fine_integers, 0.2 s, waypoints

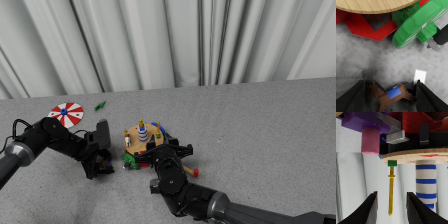R 383 -48 110, 92 6 -39, -6 100 -1, 30. L 382 114 16, 8 -49 -87, -99 -17 0, 50. Camera 2 -30 654, 66 -7 -75, -10 -99 0
38292,-4815,11032,-697,19716,340,2973,38205,11357,1578,21008,-17772,5549,5041

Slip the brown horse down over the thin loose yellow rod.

37380,-7044,14078,1694,20207,1466,2960,38576,11598,4366,21182,-17821,5711,796
